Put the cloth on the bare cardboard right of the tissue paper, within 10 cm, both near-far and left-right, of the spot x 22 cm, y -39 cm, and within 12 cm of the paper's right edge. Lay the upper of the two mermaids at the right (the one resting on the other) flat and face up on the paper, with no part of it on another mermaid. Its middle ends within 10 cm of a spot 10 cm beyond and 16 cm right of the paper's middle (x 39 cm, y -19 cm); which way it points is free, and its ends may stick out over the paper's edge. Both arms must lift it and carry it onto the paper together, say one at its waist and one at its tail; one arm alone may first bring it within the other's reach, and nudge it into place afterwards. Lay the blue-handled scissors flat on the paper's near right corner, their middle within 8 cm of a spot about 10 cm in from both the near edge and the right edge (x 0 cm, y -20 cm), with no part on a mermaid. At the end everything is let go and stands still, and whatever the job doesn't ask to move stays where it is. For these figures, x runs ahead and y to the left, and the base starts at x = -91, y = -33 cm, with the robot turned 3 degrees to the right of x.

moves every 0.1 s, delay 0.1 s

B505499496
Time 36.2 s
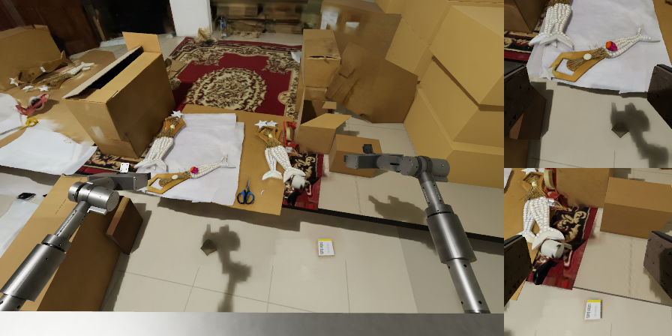C547 R602663413500565576600498501078e607627266 L395673401503565576600500496078e387629253 E500547

B510497497
B514495496
B517494496
B518493496
B518494496
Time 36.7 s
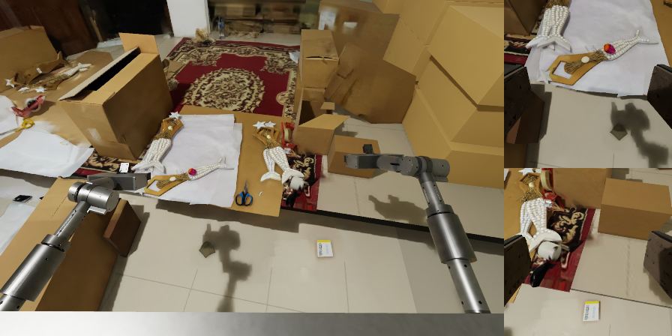C547 R603663418500565576600498502078e609627270 L396673403502565576600500497078e389629255 E500547

B518494496
B518494496
B517493496
B517493495
B517493495
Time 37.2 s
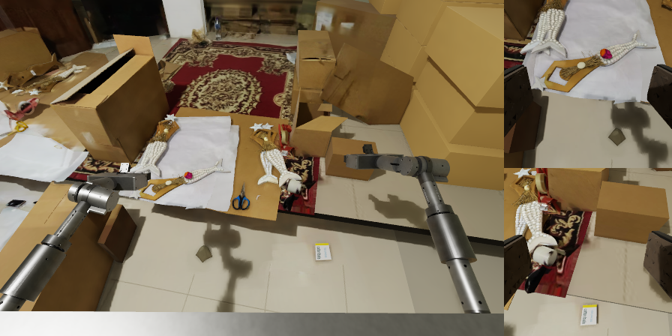C547 R604663415499565576600498502078e611627267 L397673399502565576600500498078e390629250 E500547

B518494496
B518494496
B518494496
B518493496
B518493496
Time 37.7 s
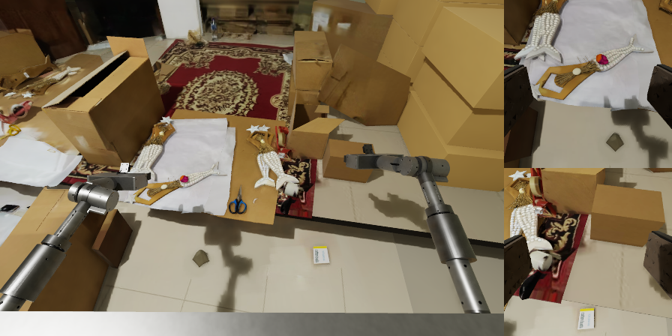C547 R602658413500565576600498502078e608622265 L395668398502565576600500498078e388624249 E500547

B518493495
B518493495
B518494496
B517494496
B517494496
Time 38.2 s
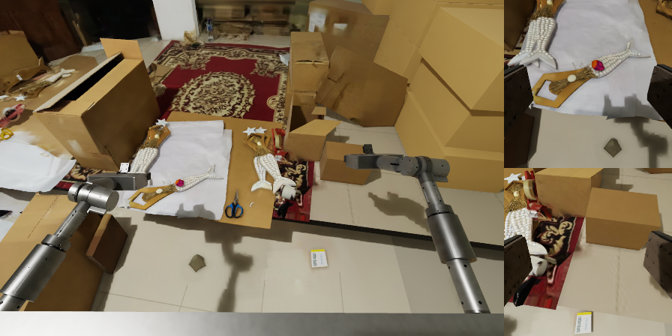C547 R602664416500565576600498502078e608628269 L395674402502565576600500497078e388630253 E500547

B517493496
B518493496
B518493496
B518494496
B518494496
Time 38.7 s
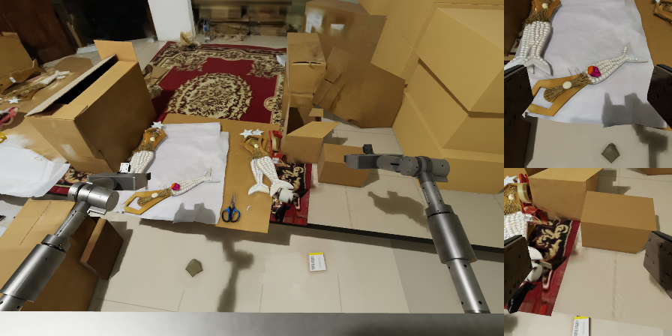C547 R601660416500565576600498502078e607624269 L394670402502565576600500497078e387626253 E500547

B518494495
B518493495
B518493496
B517493496
B517494496
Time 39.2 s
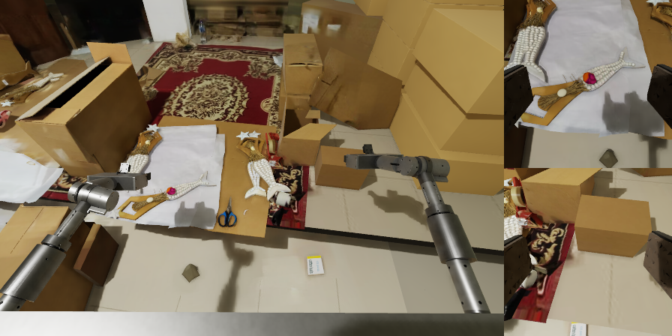C547 R600659420500565576600498502078e607624272 L393669405502565576600500498078e386626256 E500547

B517494496
B518494496
B518494496
B518493496
B518493495
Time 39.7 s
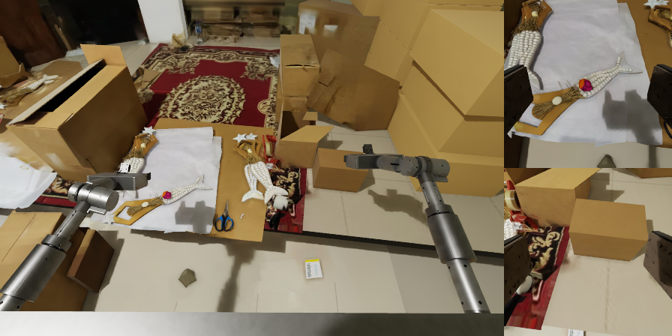C547 R603662417499565576600498503078e611626270 L396672401501565576600500498078e391628252 E500547

B518493495
B518494496
B518494496
B518494496
B518493496
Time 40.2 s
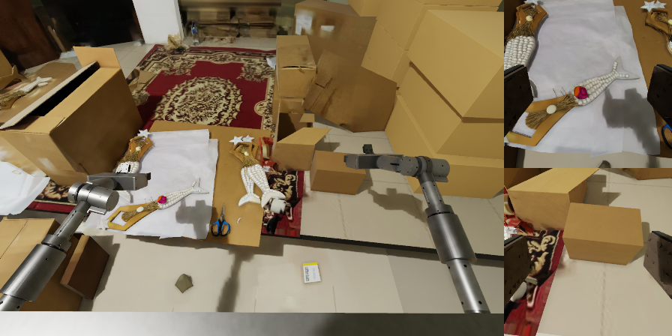C547 R604667417500565576600498501078e610632269 L397678404502565576600500497078e389634255 E500547

B518493496
B517493496
B517494495
B517494495
B518494496
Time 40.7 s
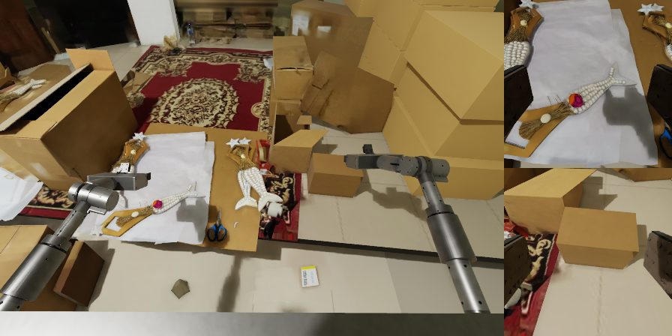C547 R605659421499565576600498502078e612623273 L397669405502565576600500498078e391625256 E500547

B518494496
B518493496
B518493496
B518493496
B518494495
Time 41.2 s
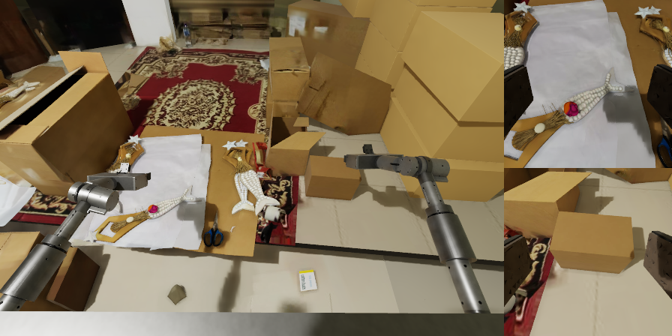C547 R603660418500565576600498502078e609624270 L396670404502565576600500497078e388626255 E500547

B518494495
B518494496
B517493496
B517493496
B517493496
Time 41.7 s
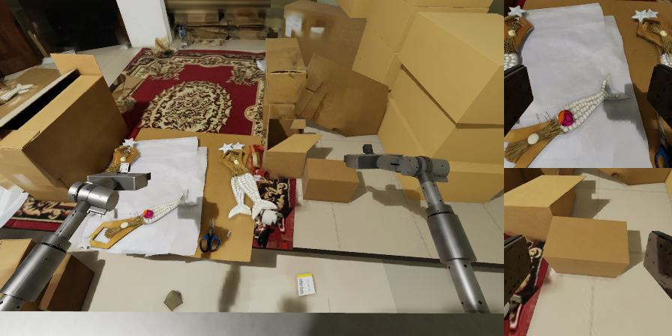C547 R605660419499565576600498502078e612624271 L398670403502565576600500498078e391626255 E500547

B518494495
B518494496
B518494496
B518494496
B518494496
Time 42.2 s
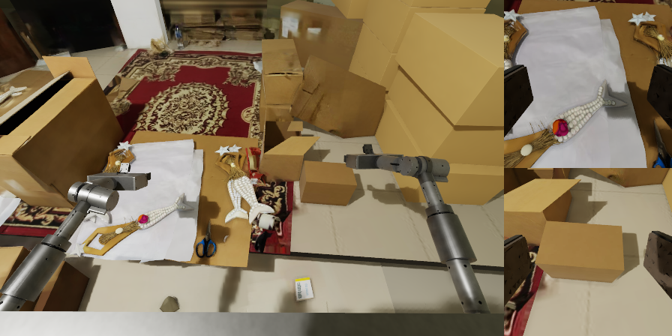C547 R605661418500565576600498502078e611625271 L398671404502565576600500497078e390627255 E500547

B518493495
B518493495
B518493496
B518494496
B518494496
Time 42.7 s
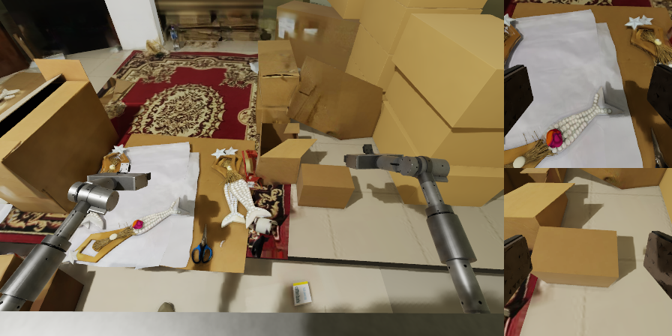C546 R603660419500565576600498502078e609624271 L396670404502565576600500497078e388626255 E500547

B517494496
B517494496
B517493496
B518493495
B518493495
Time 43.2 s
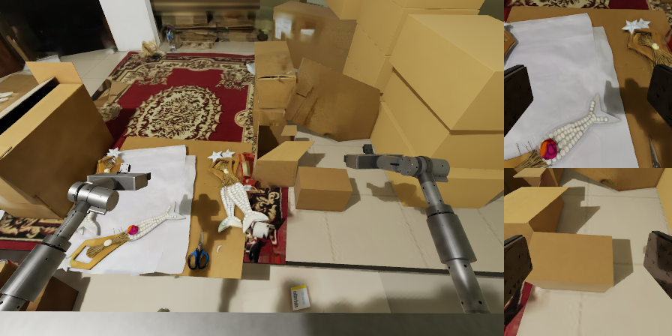C547 R602660411500565576600498502078e608624263 L395670397502565576600500497078e387626248 E500547

B518494496
B518494496
B518494496
B518494496
B518494496
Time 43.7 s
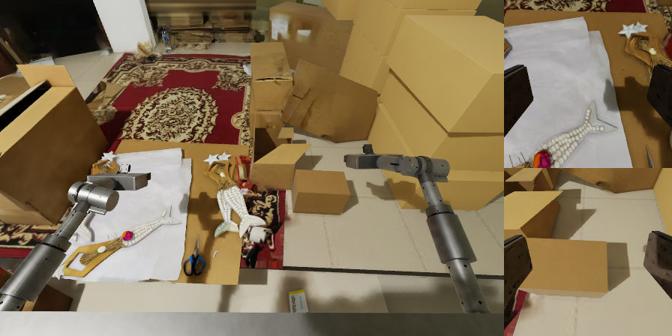C547 R600664418499565576600498503078e607628270 L393674401501565576600500498078e387630252 E500547

B518494496
B517493496
B517493496
B517493496
B518494495
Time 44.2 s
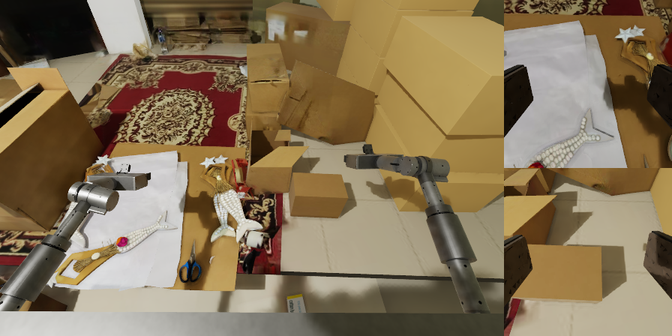C547 R602663416500565576600498502078e608627268 L395673401502565576600500497078e388629253 E500547

B518494495
B518494496
B518494496
B518494496
B518494496
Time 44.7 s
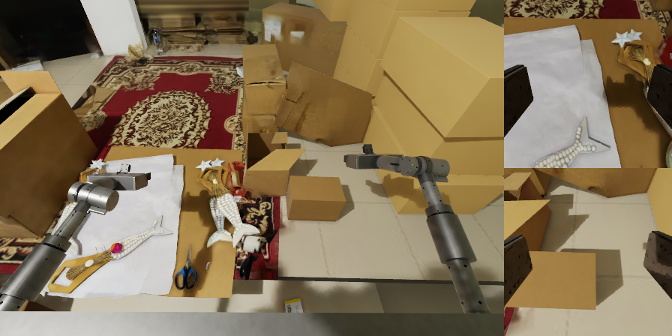C547 R603659415500565576600498502078e609624267 L396669401502565576600500497078e388625252 E500547

B518493496
B518493495
B518493496
B518494496
B518494495
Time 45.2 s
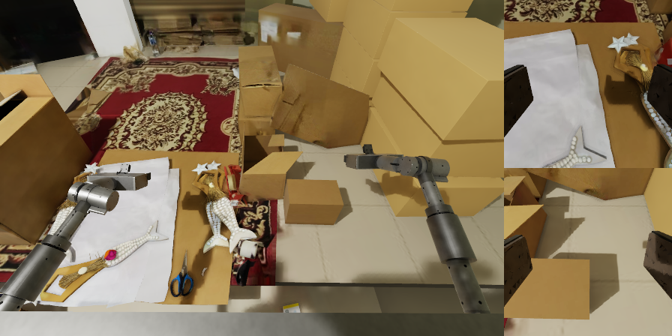C547 R603660416500565576600498502078e609624269 L396670402502565576600500497078e389626253 E500547

B517494496
B517494496
B517494496
B518494496
B518493495
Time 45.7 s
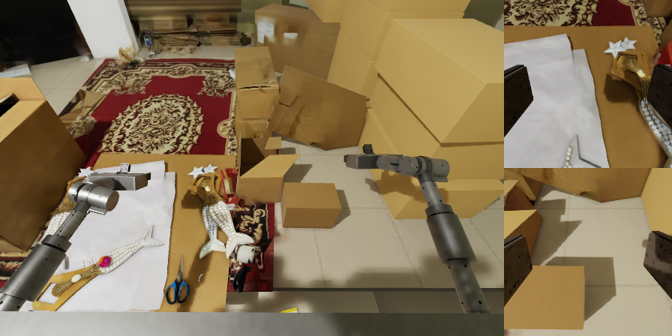C546 R603662417500565576600498501078e608626269 L396672404502565576600500497078e388628255 E500547

B518493495
B518493496
B518494496
B513496497
B508497498
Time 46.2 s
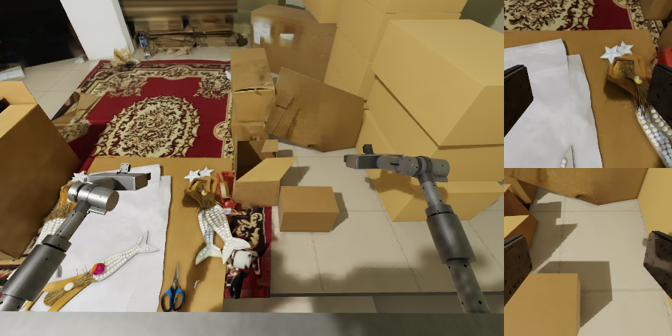C547 R603661416499565576600498502078e609625267 L395671400502565576600500498078e389627250 E500547

hold
hold
hold
hold
L501504499499501500500e497500500
L502514496497503500500e489498501
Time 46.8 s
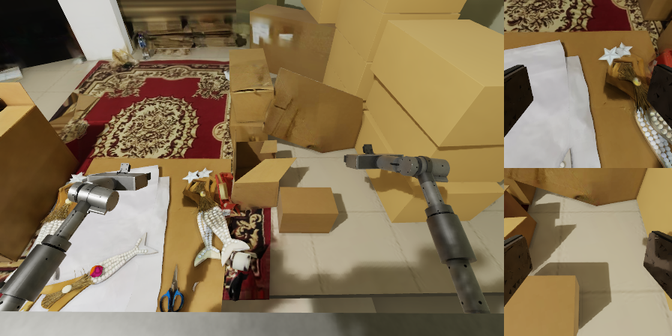C547 R606663411499565576600498503078e614627263 L399674395502566575600500498078e391628246 E500547

L502528490495506500500e479496501
L500542482492509501500e469493501
L493555473488509501500e461489501
L483562464486509502500e456486502
L469568452484508503500e452481500
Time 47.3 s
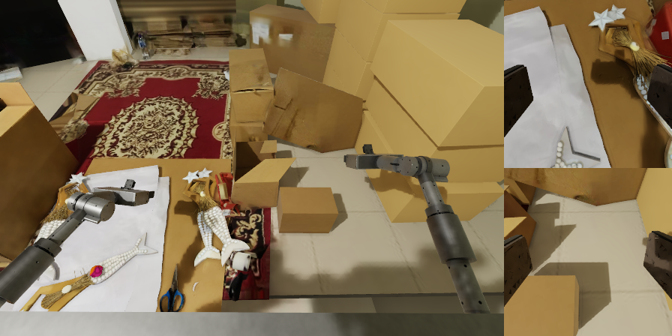C547 R606663411499565576600498503078e614627263 L398698383512578562598499482078e376624247 E500547

L455568443483506503500e452478499
L443564437482504503500e453475499
L431557432482501504500e456473499
L426545433484498505500e460472498
L428534439486497504500e466474498
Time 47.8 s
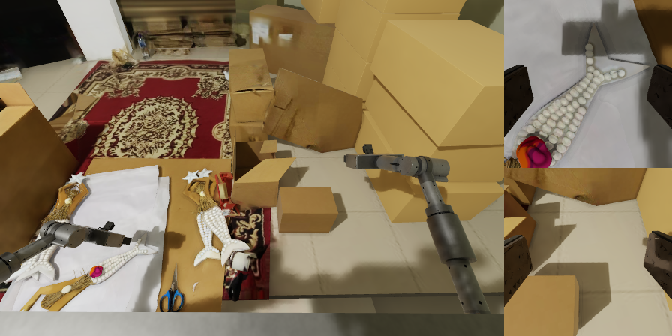C547 R606663411499565576600498503078e614627263 L368730350510594533598498478078e354612247 E500547

L433524446489497504500e473477499
L448513461492497504500e480482498
L467507476495498503500e489489499
L488502492e496496500
L498500498
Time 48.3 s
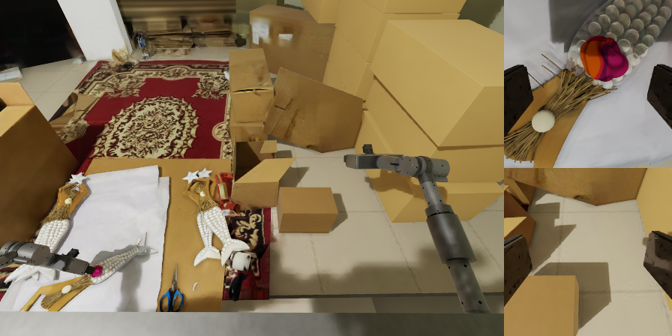C547 R606663411499565576600498503078e614627263 L345737331503598521598501482078e343604246 E500547

hold
hold
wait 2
L503507503
L506513505
L512521508500501500500
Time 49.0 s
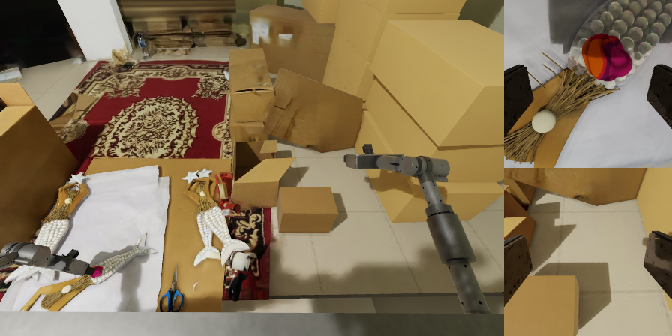C547 R606663411499565576600498503078e614627263 L346740332503598520598501483078e345605248 E500547

L513527509
L511522507
L504514502
L503512501
L501513501
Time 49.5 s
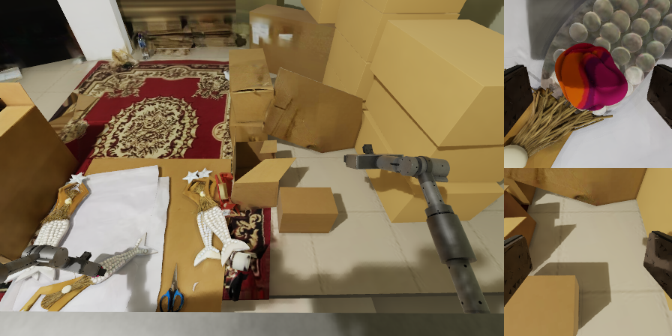C547 R606663411499565576600498503078e614627263 L349750334503598521598501482078e352610254 E500547

L501509501
L500506501
L501503501500501500460
L501501500500501500460
L500500500500500500465
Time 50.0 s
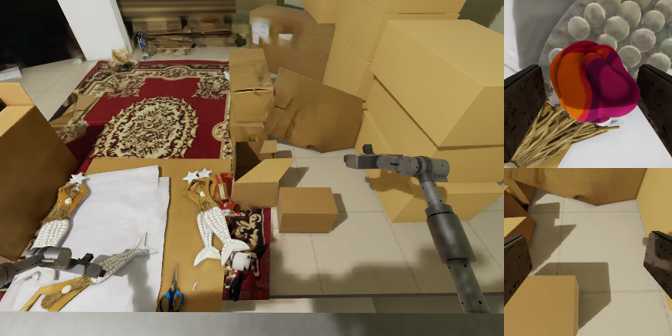C547 R606663411499565576600498503078e614627263 L350753334503598521598501481042e354612257 E500547

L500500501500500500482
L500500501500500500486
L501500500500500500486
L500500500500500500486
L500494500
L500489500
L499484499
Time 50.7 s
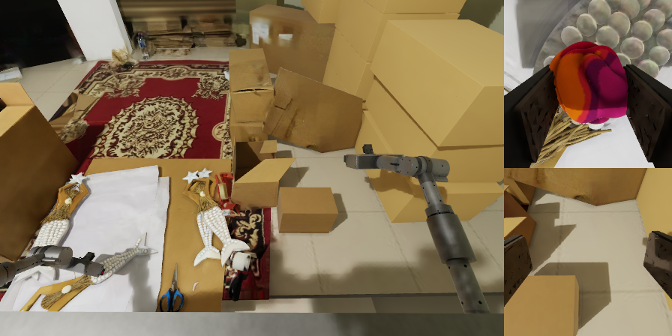C547 R606663411499565576600498503078e614627263 L351751336504598521598500481039e353611256 E500547

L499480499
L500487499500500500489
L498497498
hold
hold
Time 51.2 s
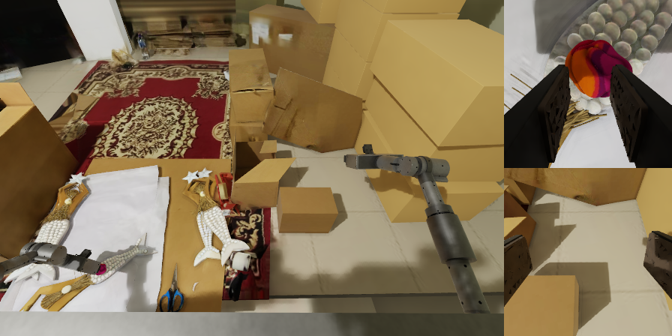C547 R606663411499565576600498503078e614627263 L351746335503598521598501481025e350609252 E500547

hold
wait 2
L501500500499496500539
L501500501499492500539
L501501501498487500521
L502502501497484499500
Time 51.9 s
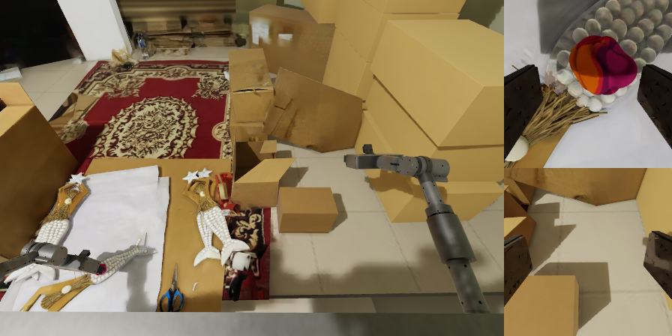C547 R606663411499565576600498503078e614627263 L350746334501598519600500493064e351610253 E500547

L503501502498484499500
L503501502498483500500
L502501501497483500500
L503501502497483499500
L502501502498483499500
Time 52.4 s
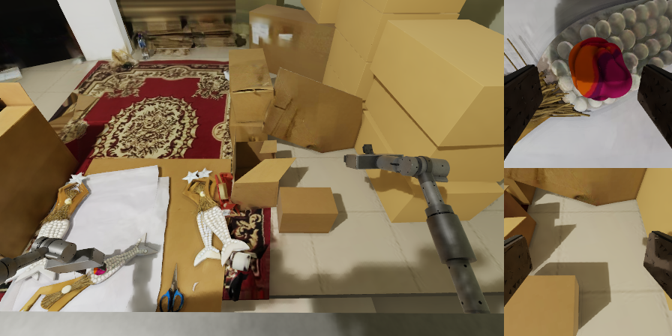C547 R606663411499565576600498503078e614627263 L351747335497599514597500526064e354612255 E500547

L502502502498484500500
L502503501497486500500
L503504502498487499500
L502507502499493500500
L501509501
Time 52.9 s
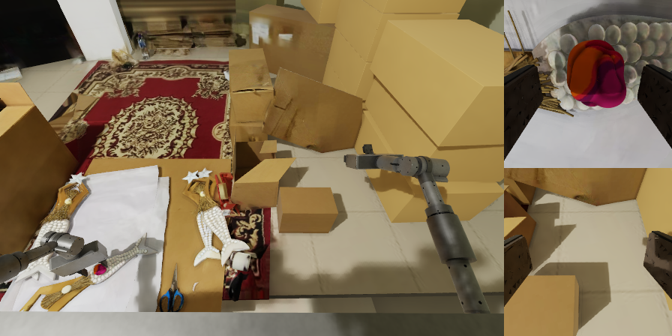C547 R606663411499565576600498503078e614627263 L352749335494599508587501549064e358614258 E500547

L501508501
L501506501
L501505501
L501505500
L501505501
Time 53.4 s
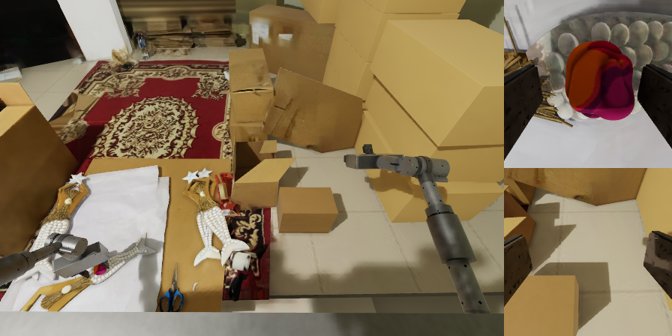C547 R606663411499565576600498503078e614627263 L351752336494599509587501549064e361616261 E500547

L500504500
L501504501
L500503501500500500468
L500501501500500500468
L501500500500500500485
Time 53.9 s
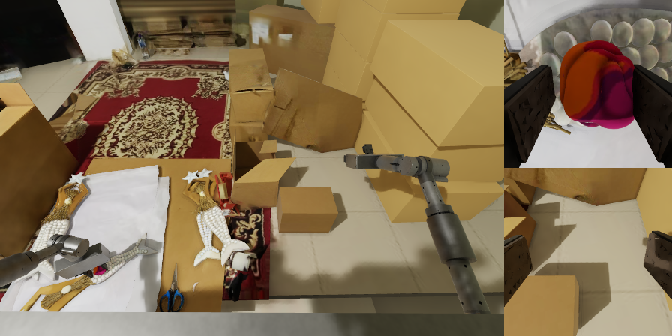C547 R606663411499565576600498503078e614627263 L351754336494599508587501549037e362616262 E500547

hold
hold
hold
L500500500500500500506
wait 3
L499494500
L500488500
L500482501
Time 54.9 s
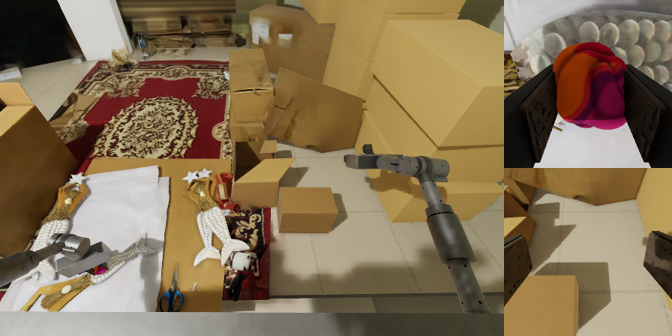C547 R606663411499565576600498503078e614627263 L353751337495599509588500548036e361616261 E500547

L497478498
L497486499
L499497499
hold
hold
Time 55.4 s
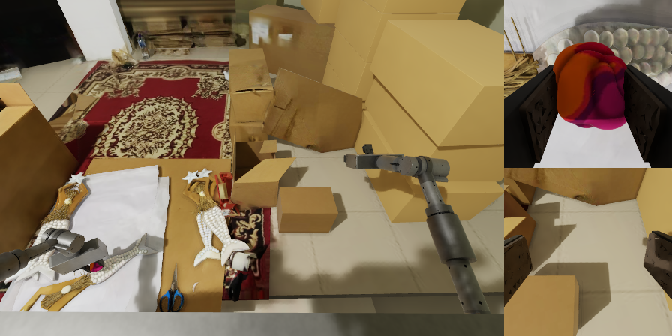C547 R606663411499565576600498503078e614627263 L352746337494599509588501548036e358614259 E500547

hold
L508501507501502499500e504501505
L531503527501508498500e515505521
L559504551502516497500e532508543
L584498572503522497500e546506559
L602489584504527498500e558499568
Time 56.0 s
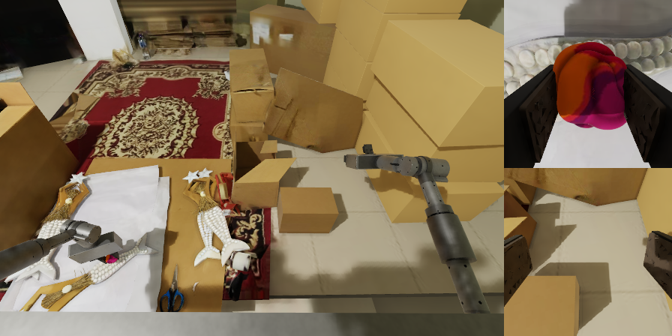C547 R606663411499565576600498503078e614627263 L372748353499599511596498529036e370615273 E500547

L605478585506529499500e564490568
L605467583507529501500e566482563
L592463570506526503500e562478552
L569465553506520502500e549479537
L542476532504512501500e528486520
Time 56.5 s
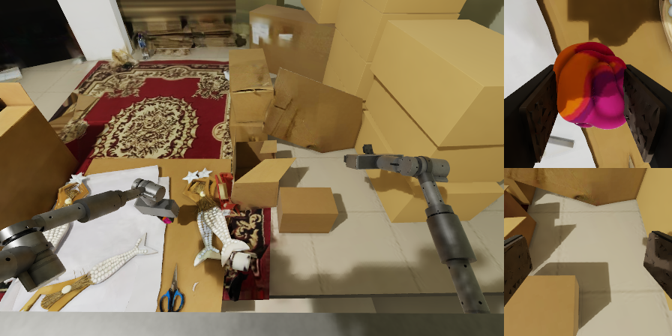C547 R607663411499565576600498502078e614627263 L422733392505598521598499480036e397610300 E500547

L519489513502505501500e513493509
L504498502
hold
hold
hold
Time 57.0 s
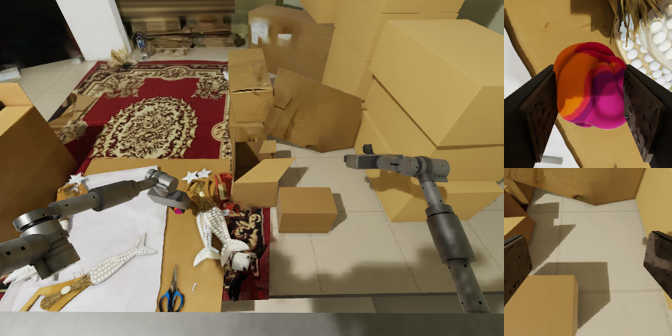C547 R606663411499565576600498503078e613627263 L426730395505598522597501476036e405606305 E500547

hold
L500509501
L500518501
L505525500
L506526502501499499500
L504521502499500499500
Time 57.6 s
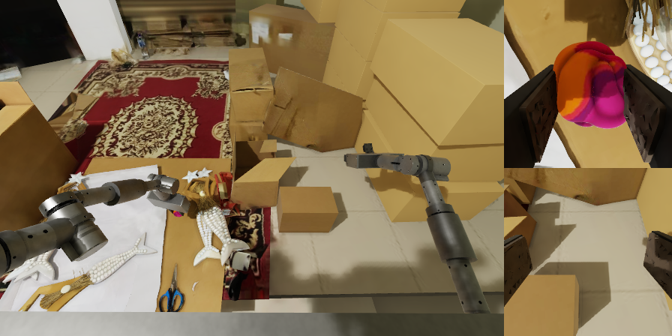C547 R606662411499566576600498503078e614629264 L425739396505597524597501476036e415603310 E500547

R501502500 L501511501
R500497500 L500519503
R499493500 L500530500501500500500
R500494500 L502522502499500500500
R501495499 L502511502
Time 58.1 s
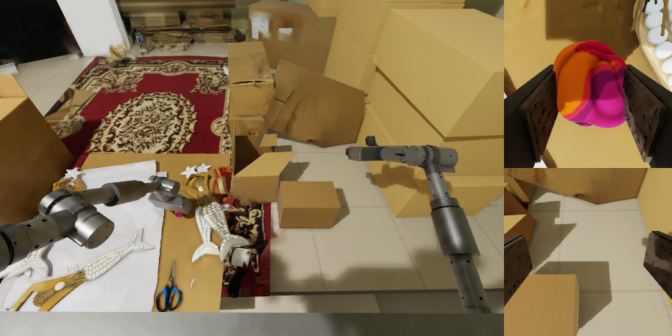C547 R602654414500566575600498502078e608628269 L421740398505598520597500476036e410602316 E500547

R500494500 L501514504
R500493499 L500523501
R500493500 L500521500
R500493500 L500514500
R500493499 L500507500499500500530
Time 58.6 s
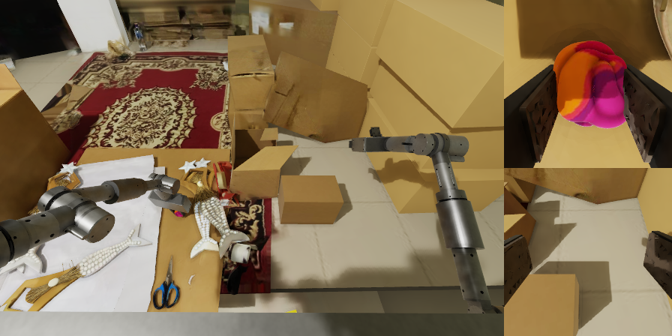C546 R600641416500566576600498502078e607623273 L419734402505598521597501475036e408597319 E500547

R500492499 L500503500500500500530
R500493500 L500501501500500500514
R500494500 L500500500
R500496499
R500498500
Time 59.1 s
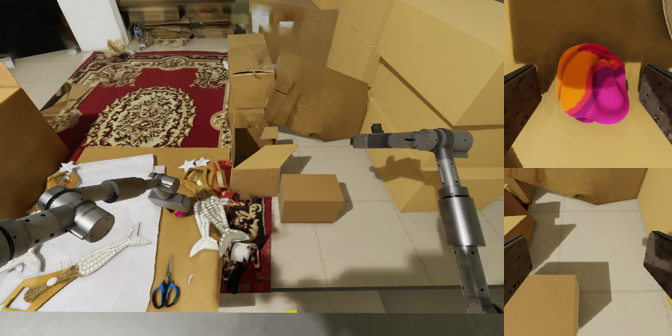C547 R605636419499565576600498503078e613621278 L424731404505598521597500476066e415592323 E500547

L500491500
L500481500
L501466503e521437535
L505455509e512434533
L506471506
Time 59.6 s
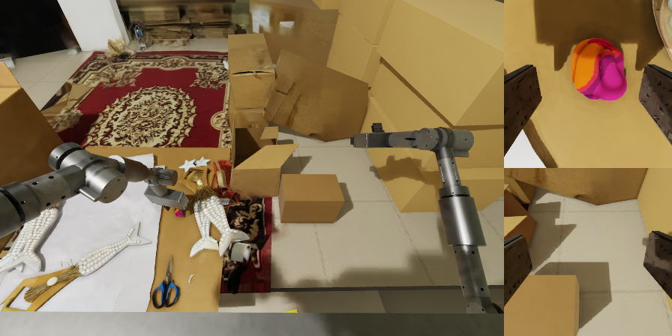C547 R605636419499566576600498503078e613621278 L423720403504598519597501476066e423575333 E500547

L504489507
hold
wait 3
L501501498e501499500
L504503492499499499500e502498500
L508505484498499498500e505497500
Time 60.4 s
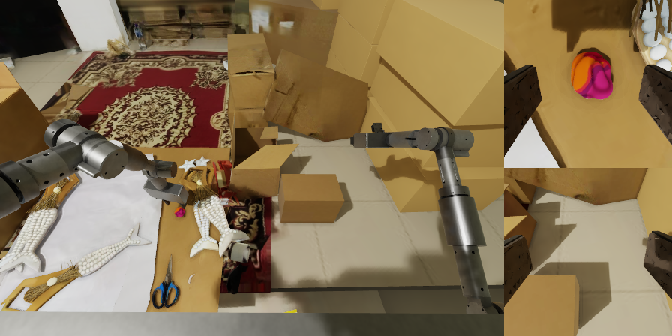C547 R605636419499566576600498503078e613621278 L424718403505598520597500477066e425567337 E500547

L512506477497499497500e508496500
L515507471496498496500e511495499
L516507466495497496500e512495499
L517507460495497496500e514493498
L516506458495497497500e516493498
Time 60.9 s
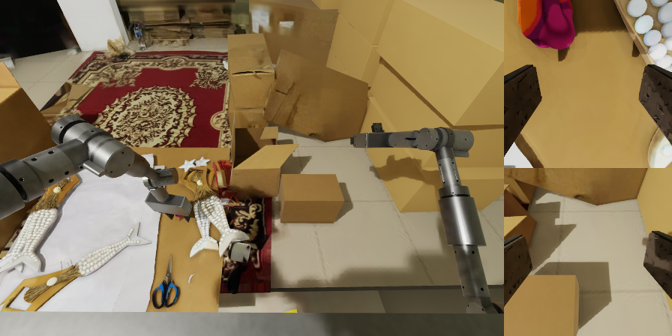C547 R605636419499566576600498503078e613621278 L432721386511599513598492480066e430564336 E500547

L514505456495495498500e517492497
L512503456495495498500e517492497
L508501455496495499500e518491496
L504500456496494500500e518491496
L500499458496494502500e517492495
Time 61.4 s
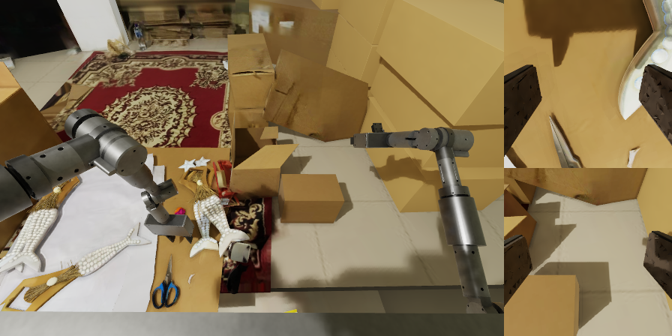C547 R605636419499566576600498503078e613621278 L437723362513599505599488490066e439560334 E500547

L496497461497494503500e517491495
L493495462498494503500e516491495
L490494466498495504500e515492495
L488494470498495505500e513493495
L487494474499496505500e512494495
